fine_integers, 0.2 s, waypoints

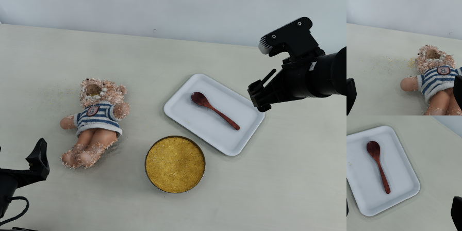R 358 -177 277, 58 19 -79, 54 -82 19, 100. L 181 326 188, 96 16 -23, 19 -98 11, 100. Camera 4 -25 677, 52 8 -85, 15 -99 0
35807,-17680,27665,-28225,-9407,-10066,9980,18062,32646,18751,-24107,-3372,-19305,9980

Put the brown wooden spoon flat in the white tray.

40036,-14284,24667,-27886,-11233,-8020,9980,18063,32646,18752,-24106,-3372,-19306,9980
